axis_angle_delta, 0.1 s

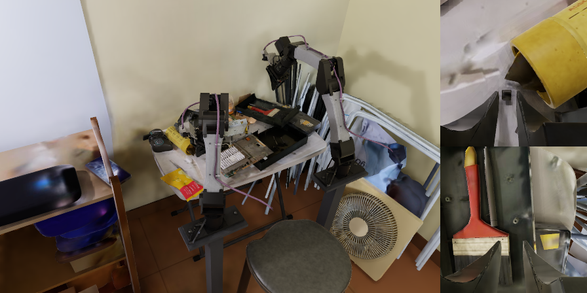R 512 -295 151, 51 15 -85, 26 -96 -1, 21. L 357 196 24, 32 57 -76, 94 -31 16, 17. Camera -639 590 930, 69 -35 -63, -45 -89 0

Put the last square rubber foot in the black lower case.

right position: 0.0 0.0 0.0
left position: -0.4 0.0 -1.0; rotation: 0.40 0.84 -0.36 1.2; gripper: 1.8
